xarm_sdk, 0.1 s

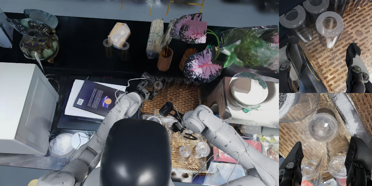R 368 -189 195, 19 26 -95, 81 -59 0, 69. L 580 -56 146, 69 -47 -56, -56 -83 0, 68. Camera 14 -16 1276, 43 2 -90, 8 -100 2
right.set_servo_cartesian([368.0, -189.3, 195.4, 179.8, -18.8, 53.9])
right.set_gripper_position(486)
left.set_servo_cartesian([579.9, -56.2, 146.2, 179.7, -56.1, -33.9])
left.set_gripper_position(481)

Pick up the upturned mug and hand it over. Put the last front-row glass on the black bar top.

right.set_servo_cartesian([368.0, -189.2, 195.4, 179.8, -18.9, 54.0])
right.set_gripper_position(493)
left.set_servo_cartesian([579.8, -62.9, 143.2, 180.1, -55.6, -34.6])
left.set_gripper_position(478)
